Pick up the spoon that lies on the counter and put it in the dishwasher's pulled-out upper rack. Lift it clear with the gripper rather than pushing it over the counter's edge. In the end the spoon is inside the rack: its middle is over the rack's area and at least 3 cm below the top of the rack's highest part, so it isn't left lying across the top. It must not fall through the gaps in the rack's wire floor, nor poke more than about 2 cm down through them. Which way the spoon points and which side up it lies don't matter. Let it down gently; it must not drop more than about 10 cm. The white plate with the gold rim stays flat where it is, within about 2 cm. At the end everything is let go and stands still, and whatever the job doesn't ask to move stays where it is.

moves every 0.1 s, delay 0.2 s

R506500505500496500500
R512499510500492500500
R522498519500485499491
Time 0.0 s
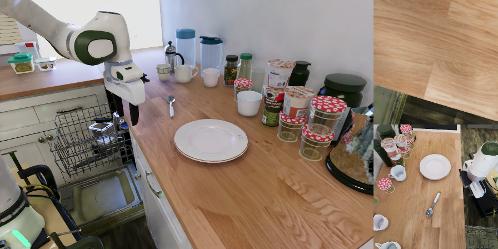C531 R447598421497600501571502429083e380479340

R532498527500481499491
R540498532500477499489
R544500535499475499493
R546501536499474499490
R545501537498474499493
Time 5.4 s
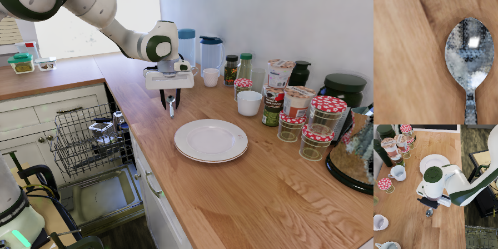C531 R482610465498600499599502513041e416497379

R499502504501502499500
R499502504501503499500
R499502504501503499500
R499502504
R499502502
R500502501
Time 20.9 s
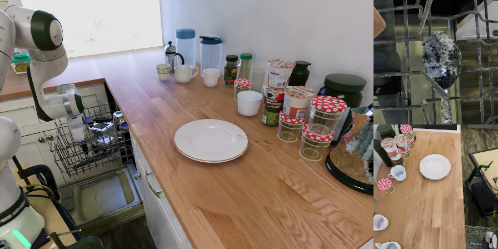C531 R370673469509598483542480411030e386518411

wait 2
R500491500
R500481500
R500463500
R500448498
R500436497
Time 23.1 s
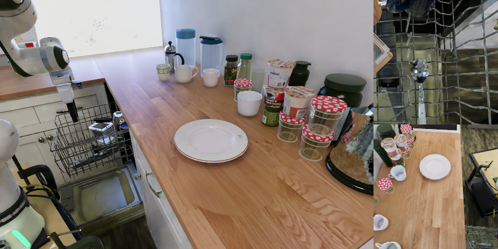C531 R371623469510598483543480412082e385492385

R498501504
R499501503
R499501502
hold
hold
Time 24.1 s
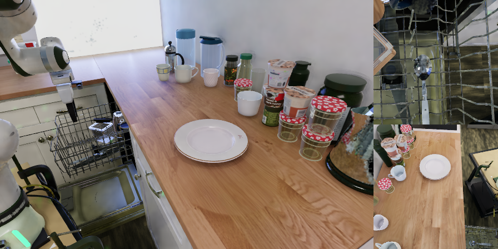C531 R370623469508598483542481411082e385492385

hold
hold
hold
hold
hold
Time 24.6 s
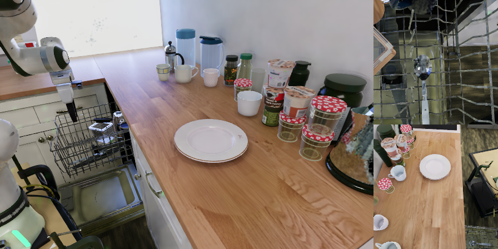C531 R370623469508598483542481411082e385492385

hold
hold
hold
hold
hold
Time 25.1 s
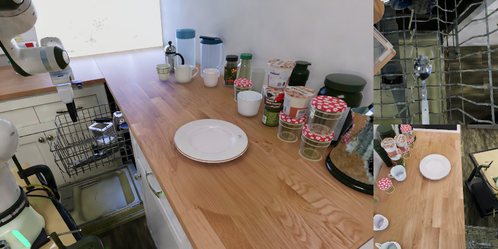C531 R370623469508598483542481411082e385492385

done
